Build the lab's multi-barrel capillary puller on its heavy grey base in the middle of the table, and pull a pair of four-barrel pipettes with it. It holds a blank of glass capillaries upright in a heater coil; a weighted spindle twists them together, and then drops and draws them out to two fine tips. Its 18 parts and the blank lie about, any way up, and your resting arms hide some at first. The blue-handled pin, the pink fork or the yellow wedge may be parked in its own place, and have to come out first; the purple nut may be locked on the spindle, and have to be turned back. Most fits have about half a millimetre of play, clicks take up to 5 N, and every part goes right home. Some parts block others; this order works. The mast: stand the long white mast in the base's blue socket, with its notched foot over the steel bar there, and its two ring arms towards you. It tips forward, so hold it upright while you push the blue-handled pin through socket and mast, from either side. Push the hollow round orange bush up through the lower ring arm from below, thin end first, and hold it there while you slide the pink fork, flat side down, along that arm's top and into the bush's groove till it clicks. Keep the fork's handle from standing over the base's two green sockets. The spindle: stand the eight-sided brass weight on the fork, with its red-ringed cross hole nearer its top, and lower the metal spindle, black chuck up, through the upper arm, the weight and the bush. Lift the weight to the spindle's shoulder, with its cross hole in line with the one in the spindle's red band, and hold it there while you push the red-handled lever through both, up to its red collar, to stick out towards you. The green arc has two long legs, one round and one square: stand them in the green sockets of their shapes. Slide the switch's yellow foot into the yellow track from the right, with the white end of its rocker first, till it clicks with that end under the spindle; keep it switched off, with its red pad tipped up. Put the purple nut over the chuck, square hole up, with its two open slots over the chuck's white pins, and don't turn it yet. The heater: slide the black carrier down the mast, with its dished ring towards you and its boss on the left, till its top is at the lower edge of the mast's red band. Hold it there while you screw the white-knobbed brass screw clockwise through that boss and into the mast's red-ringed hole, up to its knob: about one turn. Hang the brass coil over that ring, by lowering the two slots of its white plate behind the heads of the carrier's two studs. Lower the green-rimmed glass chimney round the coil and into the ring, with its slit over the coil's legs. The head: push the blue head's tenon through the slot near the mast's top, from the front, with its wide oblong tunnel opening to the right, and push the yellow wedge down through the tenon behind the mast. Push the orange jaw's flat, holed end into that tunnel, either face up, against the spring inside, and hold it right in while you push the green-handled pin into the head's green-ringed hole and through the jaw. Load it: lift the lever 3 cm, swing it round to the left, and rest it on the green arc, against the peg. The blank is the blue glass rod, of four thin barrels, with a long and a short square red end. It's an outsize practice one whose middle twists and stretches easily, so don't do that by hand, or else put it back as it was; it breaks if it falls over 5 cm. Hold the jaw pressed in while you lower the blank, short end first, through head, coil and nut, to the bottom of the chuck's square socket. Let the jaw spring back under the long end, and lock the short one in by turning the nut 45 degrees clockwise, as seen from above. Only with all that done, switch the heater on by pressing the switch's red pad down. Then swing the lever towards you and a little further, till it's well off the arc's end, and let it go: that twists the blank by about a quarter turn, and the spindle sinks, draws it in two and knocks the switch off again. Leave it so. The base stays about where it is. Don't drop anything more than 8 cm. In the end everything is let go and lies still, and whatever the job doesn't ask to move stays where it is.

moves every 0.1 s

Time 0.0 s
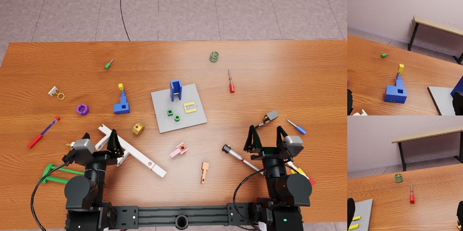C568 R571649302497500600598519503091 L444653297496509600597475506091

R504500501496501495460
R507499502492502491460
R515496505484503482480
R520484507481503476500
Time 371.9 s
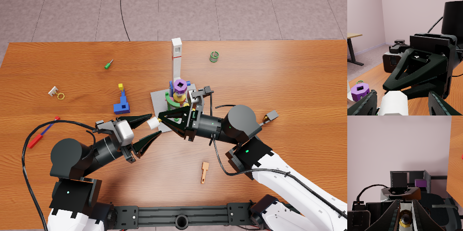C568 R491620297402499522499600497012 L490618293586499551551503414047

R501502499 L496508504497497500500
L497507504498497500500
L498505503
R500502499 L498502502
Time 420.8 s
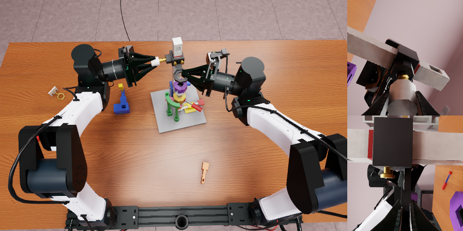C568 R506631337404502528503600501008 L488630345597499525488410542023

R500497499 L497499499
R500496499502500501494 L497500499
R500497499 L498500499
R500497499
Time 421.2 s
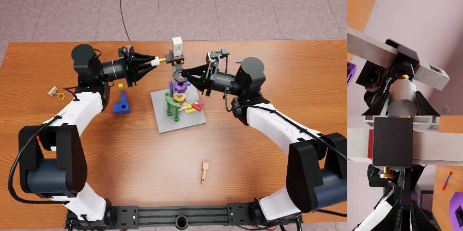C568 R506631337404502528503600502008 L488630345597499525488410542023

R500497498 L500500499
R500497498 L501500500
R500497498 L503499500
R500497498 L505499500499501500490
R500497498 L505499500
R500498498500500500494 L506499500
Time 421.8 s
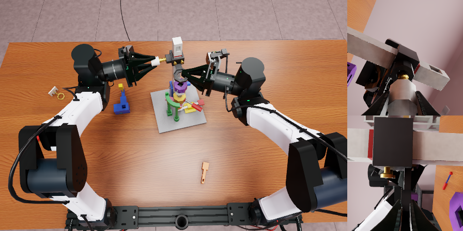C568 R506631337404502528502600502008 L488630345597499525488410542023

R500498498 L505499500
R500498498 L505499500
R500498498 L505499500
R500498498 L506499500
R500498498 L505499500
R500498498 L505499500
R500498498 L505499500
R500498498 L505499500
R500498498 L506499500
R500498499 L505499500
R500498499 L505499500
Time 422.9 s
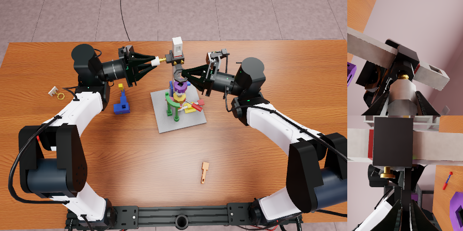C568 R506631337404502528502600502008 L488630345597499525488410542023

R500498499 L505499500
R500498499 L505499500
R500498499 L505499500
R500498499 L506499500
L505499500
L505499500
L505499500
R500499499 L500499499500501500490
R499499500 L494498498501502500490
R499498500 L492498498511502503490
R500497500 L491499497521502506490
R500496500502500500494 L491498498539501510490
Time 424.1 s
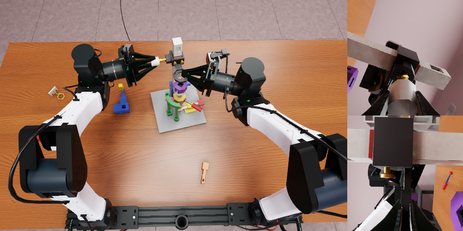C568 R506631337404502528503600502008 L488630345597499525491406532023

R499496500 L491498498552501513490
R499497501 L492498499564500516490
R499497501 L493498499572500518490
R499498501 L494498500577499519490
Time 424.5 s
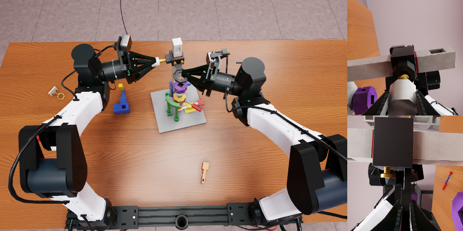C568 R506630337404502528503600503008 L488630346597499524506404474023

R499498501 L495498501579499520490
L497498501566499517490
R499500501 L498498501553499513490
L498498500526499506490
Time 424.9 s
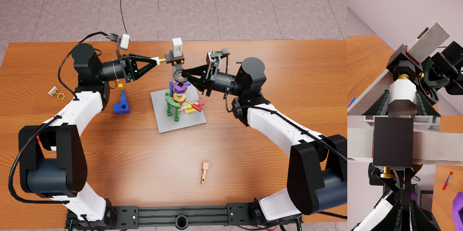C568 R506630337404502528503600503008 L488629347597499525519437425023

L499499500503500501490
L497500500475500494490
L496499500456501489490
L496499499442501485490
